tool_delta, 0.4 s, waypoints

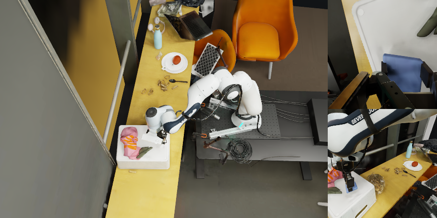R -51 1856 703, 8 99 -14, -94 13 31, 49. Camera 2082, -1 89 45, 100 1 0

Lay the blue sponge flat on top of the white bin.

R476506534492493506460
